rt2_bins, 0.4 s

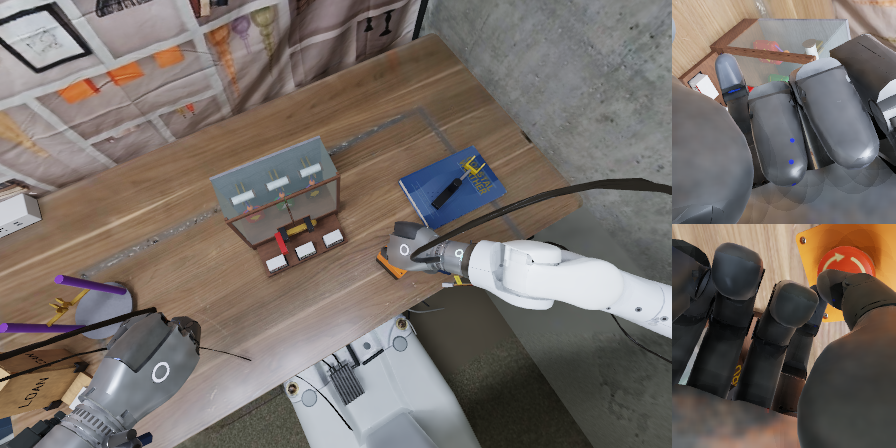R 429 -204 105, 23 -35 -91, -83 -55 0, 0, tips -38 -155 231, -40 -161 231, -11 -127 172, 11 -127 167, 23 -134 139. L 468 238 288, 66 33 -67, 45 -89 0, 30, tips -72 145 220, -72 184 221, -32 148 128, -13 151 125, 2 166 111. Camera 351 12 776, 29 -16 -94, -47 -88 0

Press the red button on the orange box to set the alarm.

0 128 128 128 128 128 128 255 128 128 128 128 128 128 128 128 128 128 128 128 128 128 128 122 149 145 129 128 141 168 128 128 128 128 128 128 128 128 128 128 128 128 128 128 128
